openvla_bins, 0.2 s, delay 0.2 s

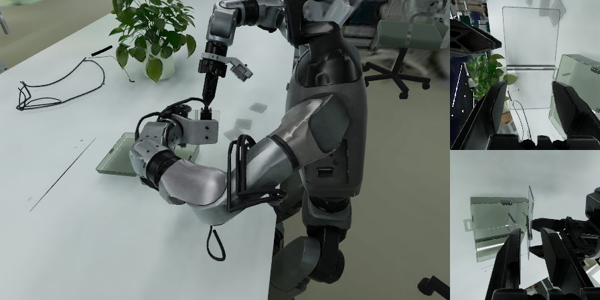R -43 -111 687, -20 95 24, -1 24 -97, 20. L -88 -67 689, 18 -26 95, -6 96 27, 50. Camera 563, 0 -76 -65

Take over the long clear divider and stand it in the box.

127 132 129 128 128 128 62 128 128 128 128 128 128 124
